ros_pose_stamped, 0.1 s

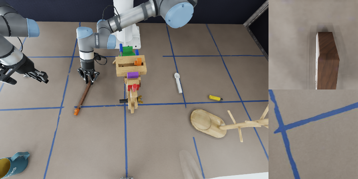R 485 -440 151, 1 -1 -100, -31 -95 0, 32. L 438 -239 28, 45 -15 -88, 31 95 -1, 32. Camera 807 5 703, -41 7 -91, 6 100 5
right_pose: {position: {x: 0.4851, y: -0.4403, z: 0.1514}, orientation: {x: 0.987, y: -0.158, z: 0.006, w: 0.003}}
right_gripper: {position: 0.0318}
left_pose: {position: {x: 0.4377, y: -0.2390, z: 0.0278}, orientation: {x: 0.151, y: 0.958, z: -0.041, w: 0.240}}
left_gripper: {position: 0.0325}

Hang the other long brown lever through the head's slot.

right_pose: {position: {x: 0.4850, y: -0.4402, z: 0.1514}, orientation: {x: 0.987, y: -0.158, z: 0.007, w: 0.002}}
right_gripper: {position: 0.0320}
left_pose: {position: {x: 0.4428, y: -0.2401, z: 0.0209}, orientation: {x: 0.151, y: 0.958, z: -0.041, w: 0.240}}
